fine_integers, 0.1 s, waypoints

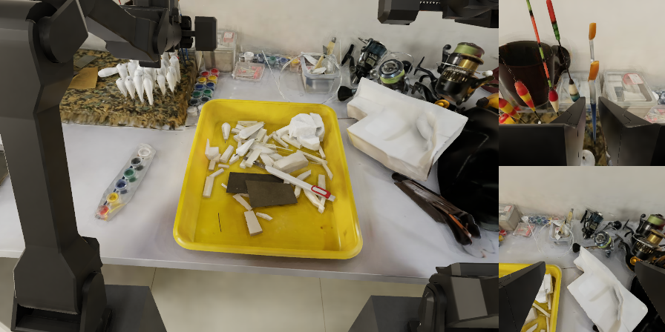R 352 -221 282, 77 2 -63, 2 -100 -1, 86. L 565 186 142, 93 -3 -37, -2 -100 1, 12. Camera -157 21 498, 69 0 -73, 3 -100 2
35177,-22123,28242,-28256,-216,-13403,8600,56467,18575,14157,25876,-254,17456,1157

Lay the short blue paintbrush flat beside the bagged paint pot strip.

35159,-22146,28326,-28241,-237,-13443,8600,56453,18550,14267,25917,-277,17417,0
